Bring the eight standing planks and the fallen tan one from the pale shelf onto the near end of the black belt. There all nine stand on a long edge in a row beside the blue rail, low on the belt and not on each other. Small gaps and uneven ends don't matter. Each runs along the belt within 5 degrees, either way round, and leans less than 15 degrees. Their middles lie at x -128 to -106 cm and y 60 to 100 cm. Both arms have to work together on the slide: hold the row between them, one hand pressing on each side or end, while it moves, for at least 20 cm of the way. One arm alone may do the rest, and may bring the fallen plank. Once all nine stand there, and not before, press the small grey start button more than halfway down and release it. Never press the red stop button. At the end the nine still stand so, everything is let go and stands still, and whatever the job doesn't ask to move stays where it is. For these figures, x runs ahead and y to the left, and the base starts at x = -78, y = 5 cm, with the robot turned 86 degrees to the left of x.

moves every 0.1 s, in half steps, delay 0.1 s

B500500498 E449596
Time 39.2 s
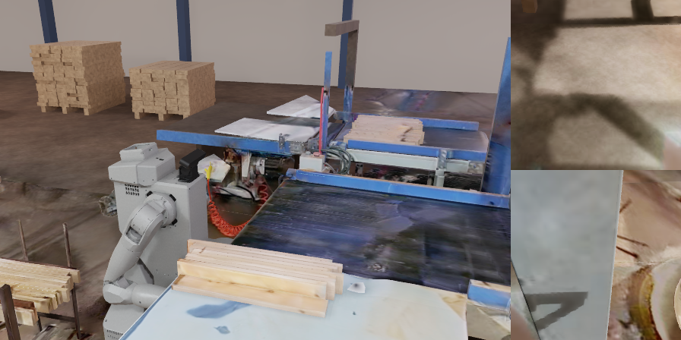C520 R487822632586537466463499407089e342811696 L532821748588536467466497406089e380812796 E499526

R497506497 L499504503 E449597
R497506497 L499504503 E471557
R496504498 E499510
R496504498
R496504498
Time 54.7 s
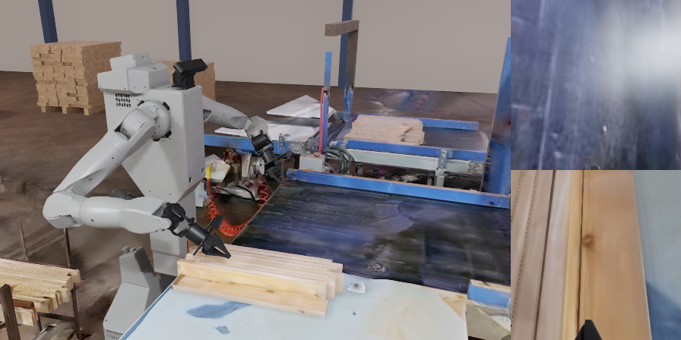C520 R479688559581557485472515405000e335671606 L529680695543569441476446419000e501659834 E490543

R518500487 L476496391500502500500e577450394
R516496491503500501500e510464473 L476496391e567458393
R515502494505500501500e508456470 L478494395e558464394
R514510492506498506500 L479492401497502499500e545474399
R509502492 L485488435
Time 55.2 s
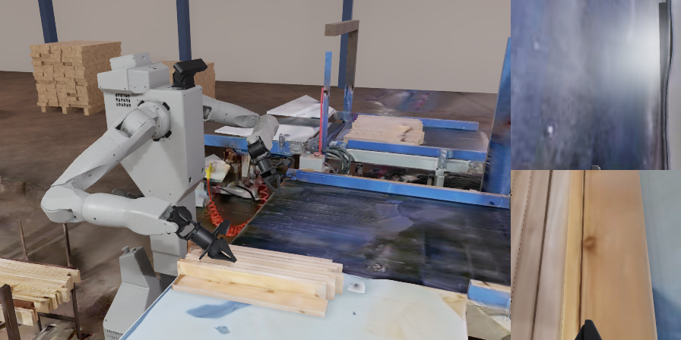C520 R484691557579561489472519406000e338661598 L523683671542569441476445420000e514653813 E490543

R510498494504500502500 L486494445
R512504497508500502500e511462475 L487506443
R514506496508498502500e513454471 L480508426
R511498491 L480498442
R509500492504500502500 L484496445498502501500
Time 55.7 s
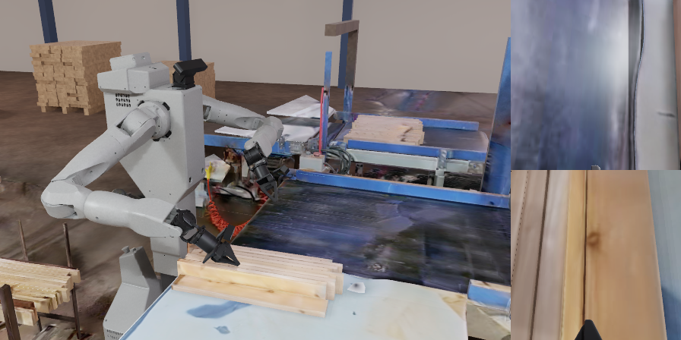C520 R486693555577563492472522407000e341655593 L519684657541568440476444421000e519652796 E490543

R512502497511500503500 L484506442
R514508496512498505500e518460475 L483512429
R510498494505498501500e514456476 L476506444
R511492491504498502500 L479504445501504502500
R512498493508498502500 L486506441
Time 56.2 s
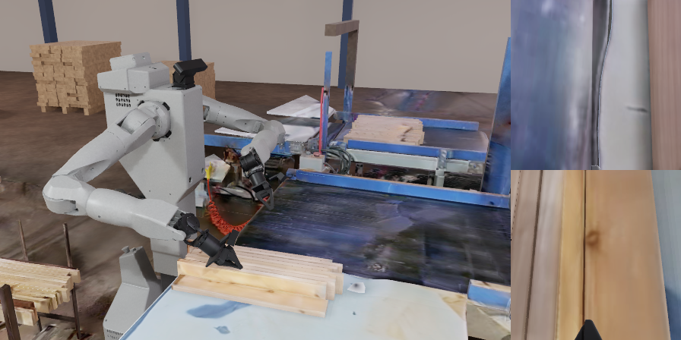C520 R488695555576564497472529408000e344650589 L516687645540569439476444421000e519653783 E490543

R512510497512498505500 L487512431
R509498495506498503500e515464482 L480504449
R512490493507498500500e517456478 L478508450
R514492492509496504500 L485514444498500501500e480524447
R512502493510496506500 L490518439e477528442
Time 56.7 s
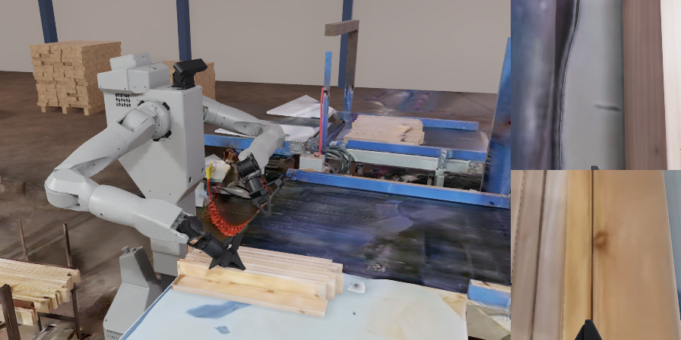C520 R490698555574567506473537411000e348643585 L514689630541568439476444421000e517655768 E490543

R514494492512496505500 L473524435
R518488492515496503500 L475522434
R516484491512498500500 L483514447
R515488494514496501500 L486516457
R514490496514496501500e525504495 L491520461e477522465
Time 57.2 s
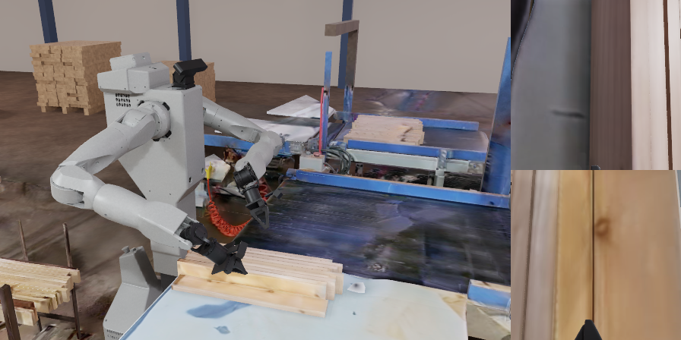C520 R492700555571569515474545414000e353640582 L510693617539568438477443422000e513659756 E490543

R514490496514496501500e522500494 L498524464e475524469
R509490495510498501500 L490518478
R511482491506500499500 L491512484
R510484497506498499500 L497512488
R504494500507498500500e510488494 L504514486
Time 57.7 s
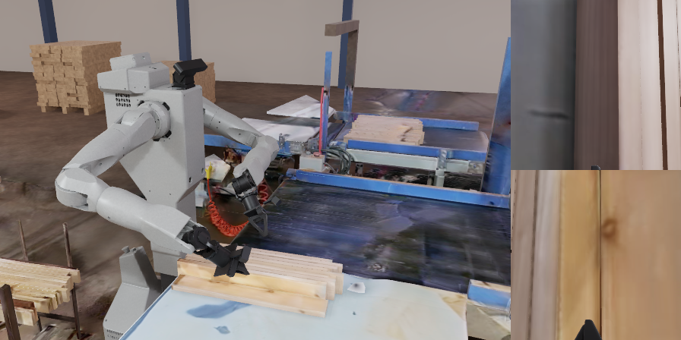C520 R493700555569569523476552418000e357641581 L510697611540568439476443421000e509663751 E490543

R503500501507498500500e510484494 L500514488
R503494498 L496512489
R508480490502500499500 L497514490
R506482494504498500500 L498512489
R502496499 L498510492e487514494
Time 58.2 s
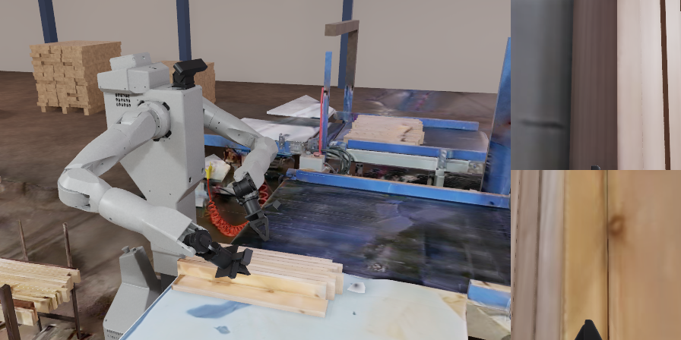C520 R494701555568568528476556421000e359641581 L511700608540568439477443421000e508664748 E490543

R503496498e504486495 L497506495e489512497
Re502482496 L494506501
R502490499
R507478491
R501494497
